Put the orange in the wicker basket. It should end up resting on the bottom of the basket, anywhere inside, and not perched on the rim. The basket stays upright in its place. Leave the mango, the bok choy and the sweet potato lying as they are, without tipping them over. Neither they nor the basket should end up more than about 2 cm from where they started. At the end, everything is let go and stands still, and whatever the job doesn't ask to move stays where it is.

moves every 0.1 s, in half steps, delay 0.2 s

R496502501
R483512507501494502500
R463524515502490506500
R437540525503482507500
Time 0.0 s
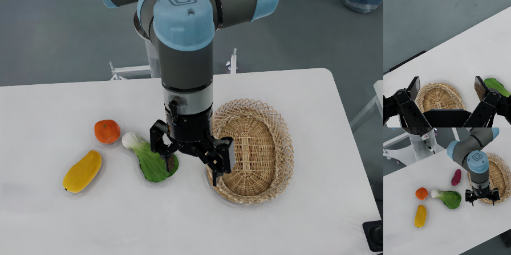C563 R501645299504592461591480464088

R412554537504474511500
R390568553507466512500
R370582567508460514500
R357592583508454514500
R345602598509450516500
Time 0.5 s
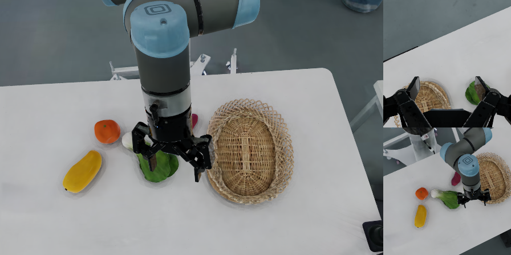C563 R489653304504593464596486475088

R341606613508446514500
R342610628508444514500
R345610639507442512500
R353610649507442512500
R363606654504442511500
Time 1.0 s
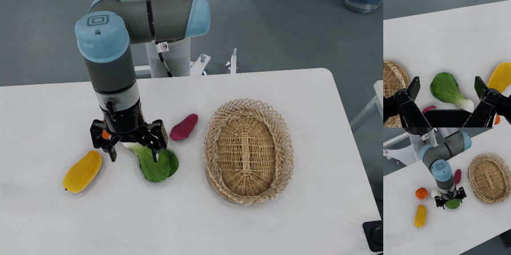C563 R466669319506595469600494501088

R377600657504444509500
R393592653503446507500
R408584647502450506500
R424574634500456504500
R440562619499462503500
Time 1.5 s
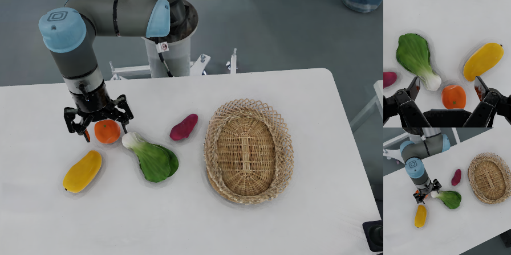C563 R446684342509596474595499530088

R455548598498470501500
R468534571498478501500
R482520546500486500500
R489512526500492500500
R494506513
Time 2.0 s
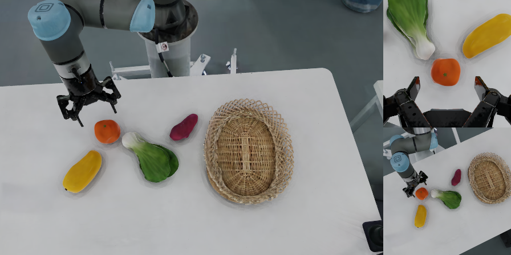C563 R439692357513596476589500545088

R499502507
hold
hold
hold
hold
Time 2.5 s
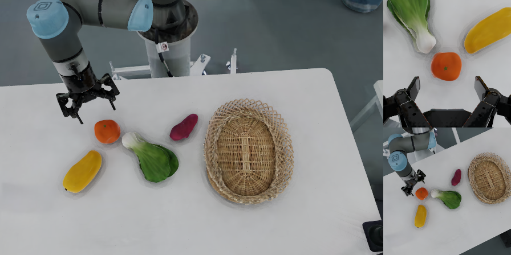C563 R438693359513596476588500547088

hold
R501510497
R503522492
R505534491
R506544489
R506546489
R506546489
R507542491
R505540491
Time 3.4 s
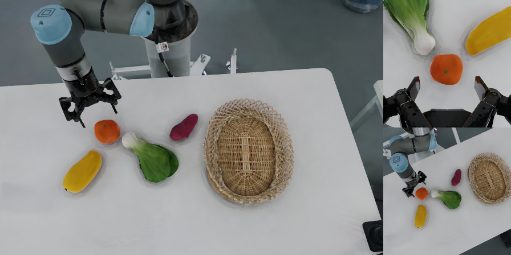C563 R439698358513596476588500547088

R506536493
R506534493
R504530494
R504528494
R504526494
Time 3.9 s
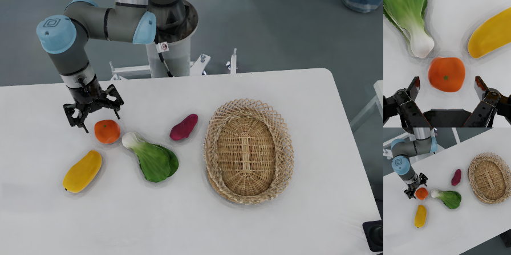C563 R440703357513596476588500547088

R502524495
R502522495
R503520497
R503518497
R503516497
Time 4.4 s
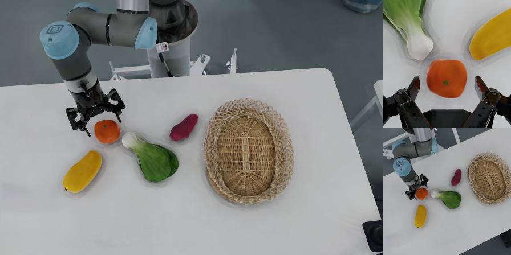C563 R440706356513596476588500547088

R501514497
R501514497
R501512497
R501512497
R501512497
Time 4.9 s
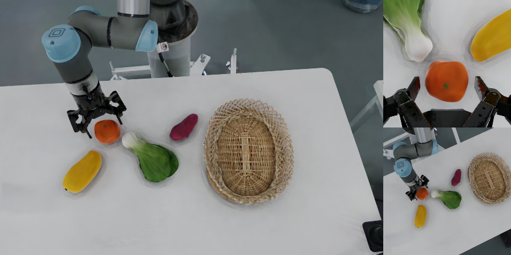C563 R440708355513596476588500547088

R502512499
R502512499
R502512499
R502512499
R501512497
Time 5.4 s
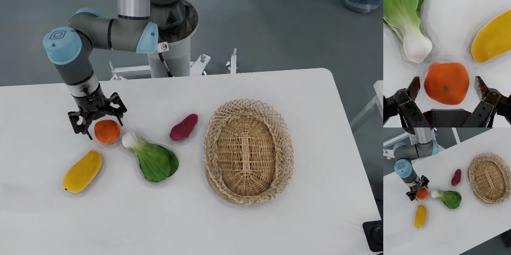C563 R441710355513596476588500547088

R501512497
R501510497
R502506499500500500460
R502504499500500500460
R500502500500500500460
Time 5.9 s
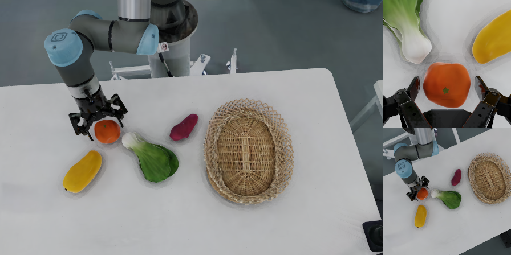C563 R441711355513596476588500547088

hold
R500502500500500500460
R500502500500500500460
R500500500500500500460
R500500500500500500460
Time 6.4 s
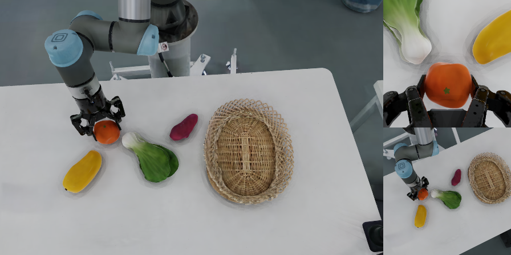C563 R441711355513596476588500547068

hold
R504452500
R510406498
R527362493
R543334489
R569332485
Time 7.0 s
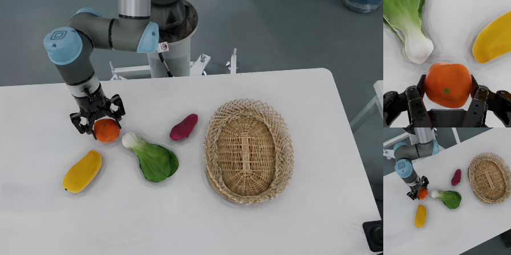C563 R442705355513596476588500547068

R560370489
R578378486
R560414489
R544440491
R526464494
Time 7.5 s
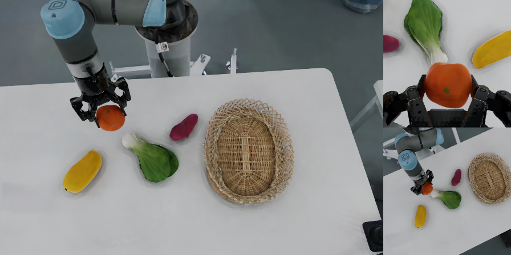C563 R451684353513596476588500547068

R514480497
R506488498
R502492499
hold
hold
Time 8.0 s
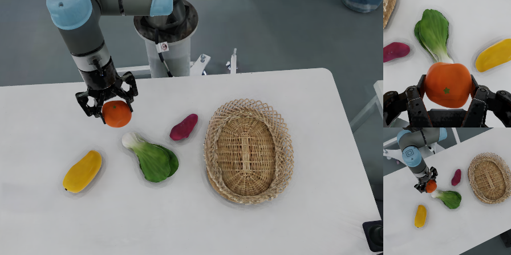C563 R455680352513596476588500547068

hold
hold
hold
hold
hold
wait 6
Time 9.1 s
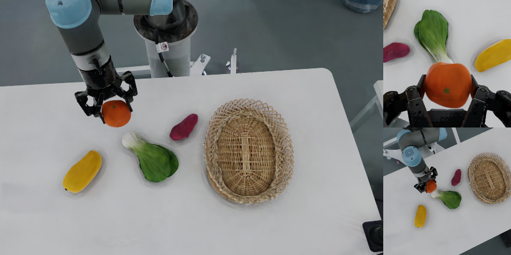C563 R454680352513596476588500547068

R518502491
R562506467
R629514436503500501490
R708522406
R685518418
R743526414
R795532423
R746526443
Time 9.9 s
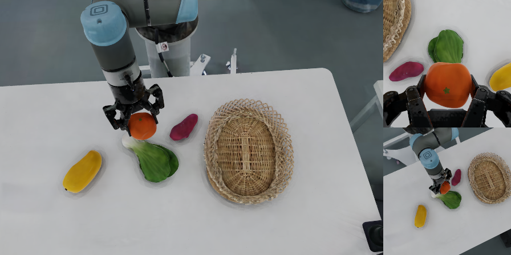C563 R477683342513596477588499547068

R786530457
R712522476
R739524489
R736526503
R708522508497500499490
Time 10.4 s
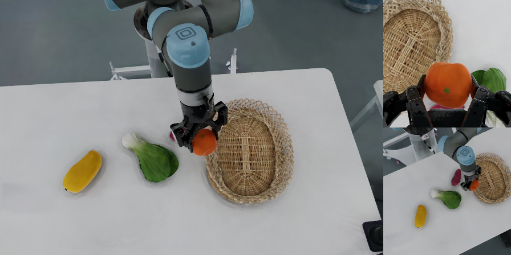C563 R515687335513597477588500547068

R652516508
R595508507
R551504503
R526500500
R513498499
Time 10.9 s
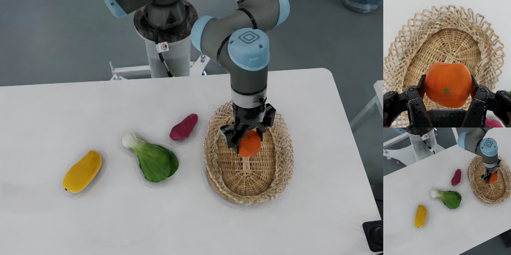C563 R540690336513596477588500547068

R506498498
R503498497
hold
hold
hold
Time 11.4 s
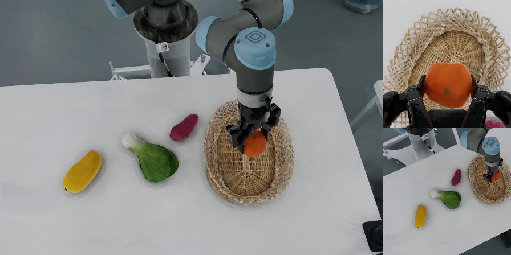C563 R541690336513596476588500547068

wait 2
R498512501
R498524501
R499536503
R499544503
R499546503
R499544503
R499540503
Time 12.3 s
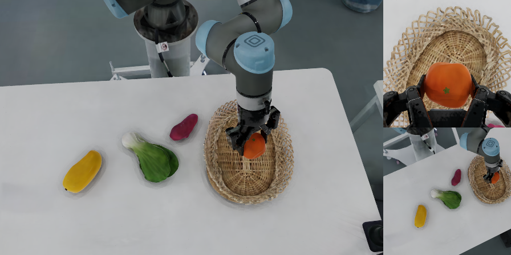C563 R541694335513596476588500547068

R499536503
R499532503
R499530503
R499528503
R499526503
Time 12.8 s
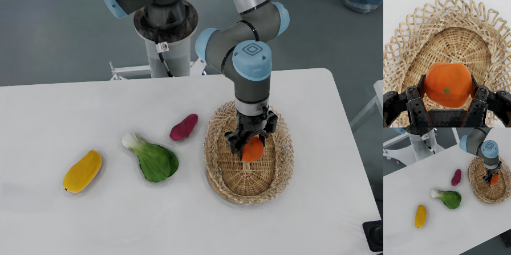C563 R541699335513596476588500547068

R499524503
R499522503
R499520503
R499518503
R499516503
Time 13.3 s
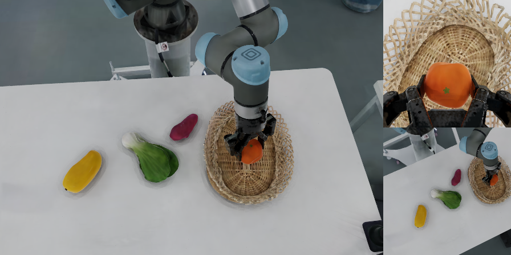C563 R541703335513596476588500547068

R499514503
R499514503
R499512503
R499512503
R499512503
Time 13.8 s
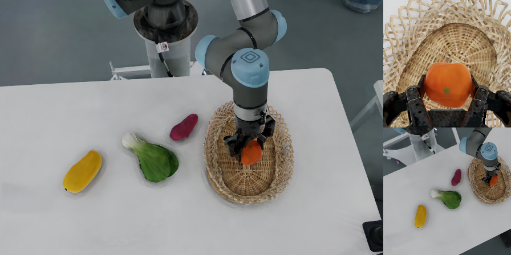C563 R541705335513596476588500547068

R499512503
R499510503
R499510503
R499510503
R499510503
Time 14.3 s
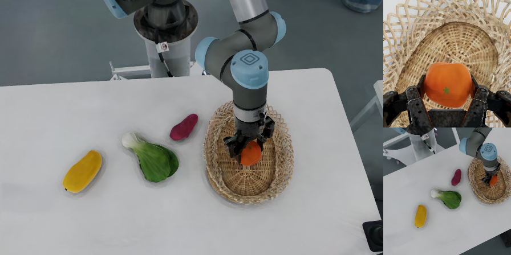C563 R541706336513596476588500547068

R499510503
R499510503
R499510503
R499508503
R499506503
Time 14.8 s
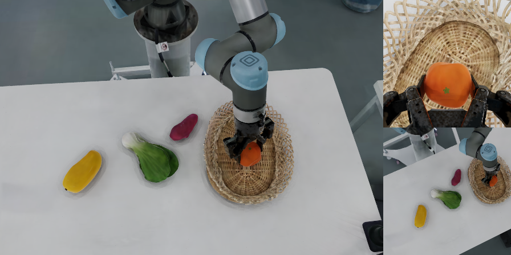C563 R541707336513596476588500547068

R499504503
R499504503
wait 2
R499502503500500500520
R500500500500500500520
R500500500500500500520
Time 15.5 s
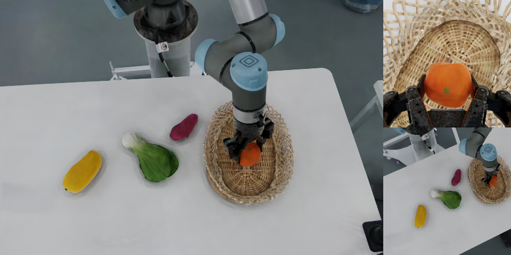C563 R541708336513596476588500547068

R500500500500500500520
R494458511500500500519
R488414520
R484374530
R481346538
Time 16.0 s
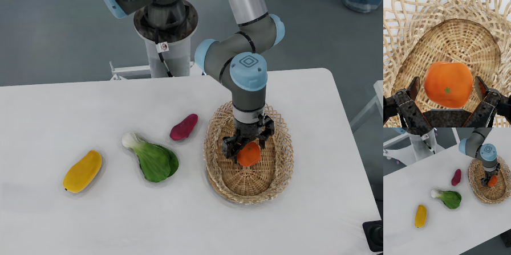C563 R541706336513596476588500547088

R480334540
R478326543
R485364532
R489404522
R494444511
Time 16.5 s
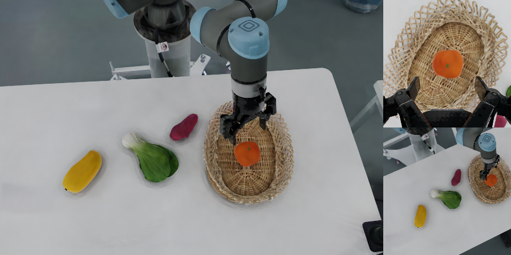C563 R537684342513596476588500547088

R498468505
R500484500
R502496499
R503504497
R503510497
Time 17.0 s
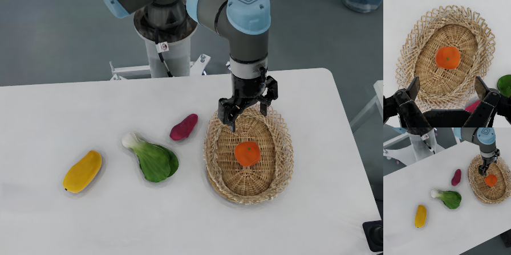C563 R536675344513596476588500547088

R503510497
R501510497
R500508500
R500506500
R498504501
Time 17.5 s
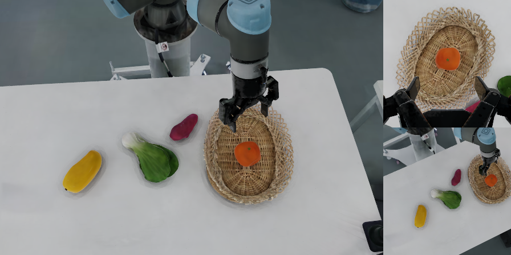C563 R537676343514596475588500547088

hold
hold
hold
hold
hold
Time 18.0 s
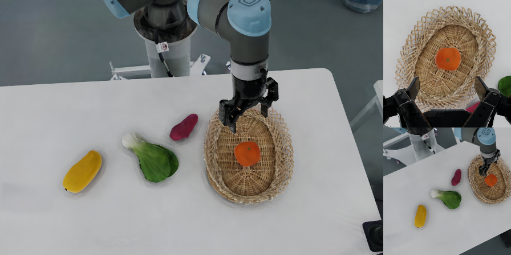C563 R537677343513596476588500547088

hold
hold
hold
hold
hold
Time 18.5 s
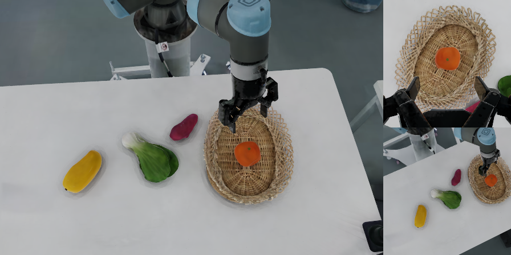C563 R537677344513596476588500547088

hold
hold
hold
hold
hold
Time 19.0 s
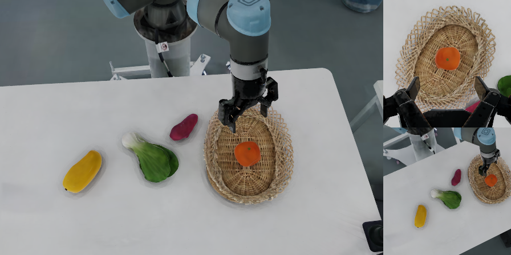C563 R537676344513596476588500547088

done
